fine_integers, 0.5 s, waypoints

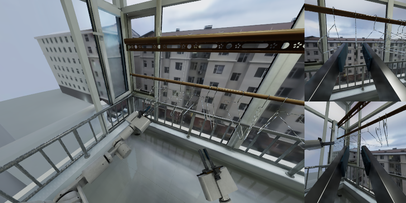R 391 -286 -31, 82 25 51, 26 -96 5, 23. L 663 8 83, 71 -63 32, -66 -75 -1, 28. Base. Camera 49 -1 470, 88 0 -47, 0 -100 0
39127,-28602,-3087,-14369,-2545,-25465,2291,66345,775,8267,14530,-5572,20389,2819,0,0,0

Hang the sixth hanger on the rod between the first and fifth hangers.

43560,-31293,-3164,-14366,772,-30050,2153,61150,6857,4294,14665,-5261,20631,2846,0,-1,-21
